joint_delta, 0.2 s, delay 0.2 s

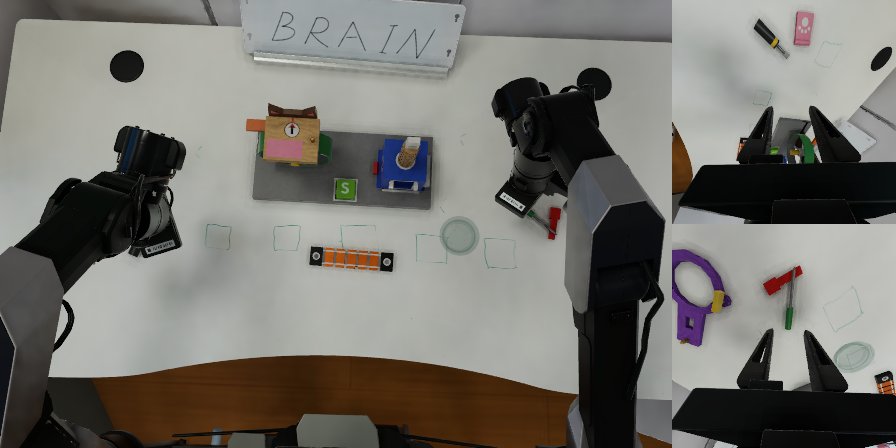R joints 12 144 -121 71 -11 141, 401 -278 47, -15 -21 -97, -79 61 -1, 44. L joints -15 108 -71 35 10 -124, 346 264 133, 23 9 -97, 91 32 24, 51. Camera 195 14 951, 17 1 -99, 3 -100 0

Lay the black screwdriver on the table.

R500500500500500500501 L574495588430441398499
